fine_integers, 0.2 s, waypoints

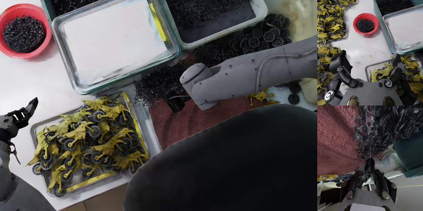R 376 -173 46, 33 -18 -93, 91 32 26, 6. L 457 348 211, 80 -22 -56, -27 -96 -1, 121. Camera 194 29 944, 14 -6 -99, -37 -93 0
37597,-17281,4553,16346,22236,748,627,45663,34769,21140,26463,-3684,14080,12060

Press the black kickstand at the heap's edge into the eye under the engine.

37333,-17154,4469,16367,22289,747,0,45663,34769,21140,26463,-3684,14080,12060
